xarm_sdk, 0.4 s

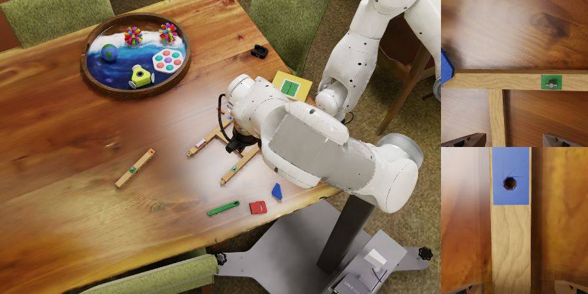R 223 -19 25, -1 -1 -100, -99 17 1, 37. L 354 205 183, 10 -14 -98, 2 99 -14, 30. Camera -33 693 1204, 36 -36 -86, -71 -70 0
right.set_servo_cartesian([223.2, -19.0, 25.0, 179.5, -0.6, -99.9])
right.set_gripper_position(387)
left.set_servo_cartesian([353.5, 204.6, 182.9, -171.8, 5.8, 179.4])
left.set_gripper_position(314)

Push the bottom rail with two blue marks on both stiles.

right.set_servo_cartesian([225.9, -19.5, 20.4, 179.9, -0.6, -99.9])
right.set_gripper_position(396)
left.set_servo_cartesian([353.5, 204.6, 182.9, -171.9, 5.8, 179.4])
left.set_gripper_position(312)
